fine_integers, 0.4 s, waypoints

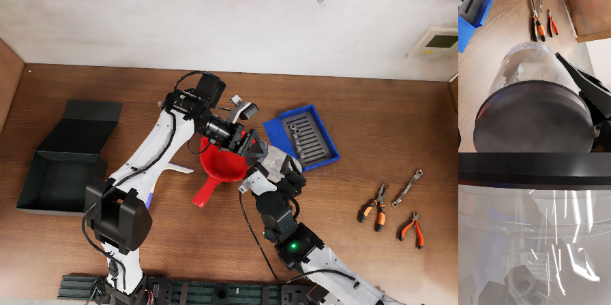R 319 -119 188, 95 -7 -31, 22 -57 79, 80. L 344 -53 233, -21 -82 -53, -43 -41 80, 94. Camera 59 0 901, 38 1 -92, 5 -100 1
31937,-11922,18793,19323,9480,13401,7999,34421,-5261,23286,20458,-6024,473,9396

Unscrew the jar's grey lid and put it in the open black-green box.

31937,-11922,18788,19325,9491,13383,3828,33937,-5480,24070,20599,-6158,822,9075
